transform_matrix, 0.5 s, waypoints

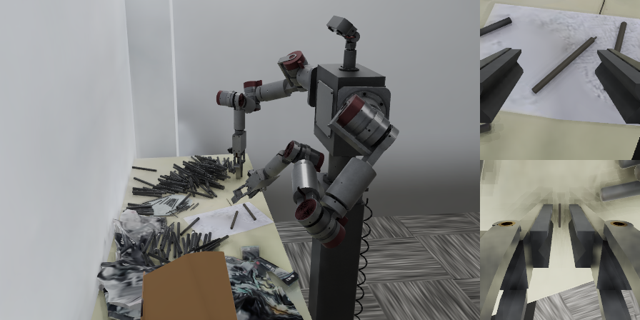R 299 -376 17, 0 -1 -100, -40 -92 1, 13. L 339 104 121, 37 -61 -71, -86 -52 0, 58. Camera 516 1714 856, -10 -93 -34, -99 11 0
right matrix: 0.917 -0.399 0.002 0.299 -0.399 -0.917 -0.007 -0.376 0.005 0.006 -1.000 0.017; gripper: 0.013
left matrix: 0.363 -0.857 0.366 0.339 -0.605 -0.516 -0.607 0.104 0.708 -0.001 -0.706 0.121; gripper: 0.058

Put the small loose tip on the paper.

right matrix: 0.917 -0.398 0.003 0.299 -0.398 -0.917 -0.006 -0.376 0.005 0.004 -1.000 0.013; gripper: 0.012
left matrix: 0.364 -0.857 0.365 0.338 -0.604 -0.516 -0.607 0.104 0.709 0.000 -0.705 0.121; gripper: 0.060
